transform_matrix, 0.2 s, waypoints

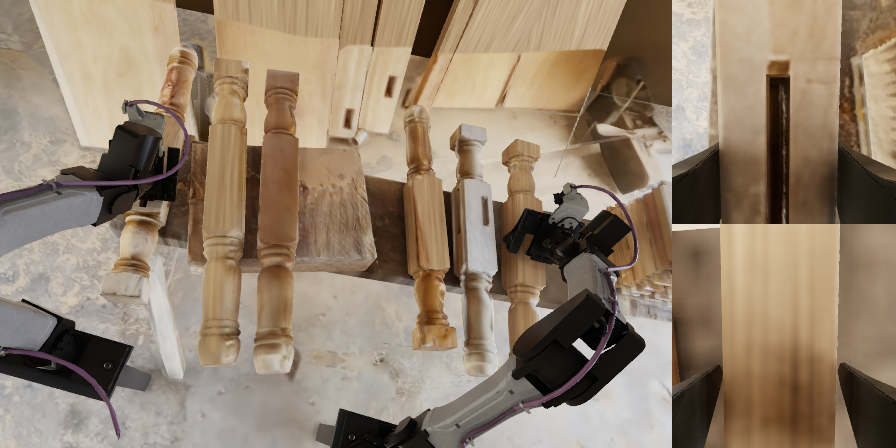R 491 -516 48, 68 7 -73, 10 -100 -1, 87. L 345 293 44, 67 15 -73, 21 -98 -1, 67. Camera -10 -15 850, 44 -8 -90, 25 -95 21
right matrix: 0.723 0.097 0.684 0.491 0.065 -0.995 0.073 -0.516 0.688 -0.009 -0.726 0.048; gripper: 0.087
left matrix: 0.710 0.213 0.671 0.345 0.148 -0.977 0.154 0.293 0.688 -0.010 -0.725 0.044; gripper: 0.067

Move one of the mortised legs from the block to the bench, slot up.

right matrix: 0.732 0.088 0.675 0.487 0.053 -0.996 0.073 -0.516 0.679 -0.018 -0.734 0.039
left matrix: 0.709 0.213 0.672 0.345 0.148 -0.977 0.153 0.293 0.689 -0.010 -0.725 0.044; gripper: 0.026
